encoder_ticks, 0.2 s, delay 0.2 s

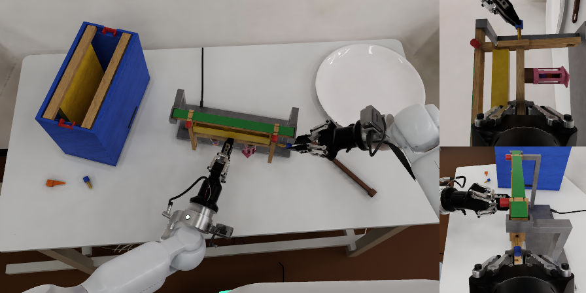R joints -29 43 -8 75 20 -10 -65, 520 -156 143, 15 75 -64, 98 -19 1, 14. L joints 38 -64 44 -76 42 30 -38, 549 -14 137, 92 -39 9, 8 -2 -100, 14. Camera 108 26 1081, 40 -1 -91, -2 -100 0
1720,2538,1953,2901,2273,1934,1308,14,2486,1318,2552,1183,2525,2384,1617,14

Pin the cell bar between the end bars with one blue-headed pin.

1720,2540,1953,2900,2273,1934,1310,0,2502,1314,2527,1182,2549,2378,1628,0
